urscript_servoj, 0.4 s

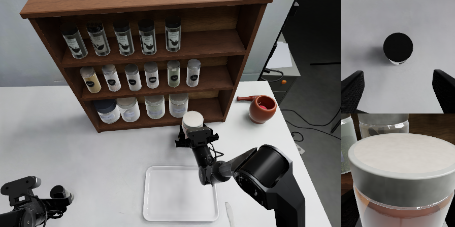R joints 45 122 -43 33 -62 -8, 431 -101 88, 96 13 -24, 13 -99 -3, 80. L joints 18 45 -28 7 51 -8, 169 359 142, 48 14 -87, 27 -96 -1, 74. Camera 9 -3 778, 58 -2 -81, -6 -100 -2
servoj([0.7767, 2.1246, -0.7566, 0.5743, -1.0747, -0.1439]) # right
rq_move(51) # right
servoj([0.3194, 0.7846, -0.4841, 0.1295, 0.8850, -0.1467]) # left
rq_move(67) # left

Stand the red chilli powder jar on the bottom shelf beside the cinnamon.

servoj([0.7406, 2.0836, -0.7273, 0.6737, -1.1366, -0.1927]) # right
rq_move(157) # right
rq_move(66) # left
